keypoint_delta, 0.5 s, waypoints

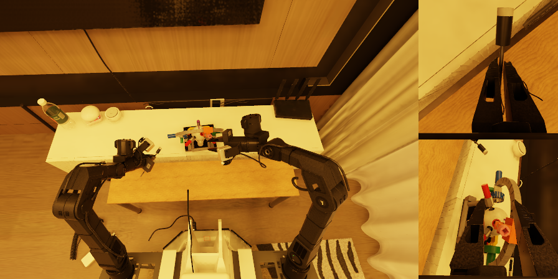R 6 704 332, -88 44 19, -17 -66 73, 26. L -260 874 349, 37 78 50, 79 2 -62, 3. Camera 982, 0 89 45, 100 0 0

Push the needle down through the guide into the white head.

R489471465516520482514539485 L545475498535471505549467506
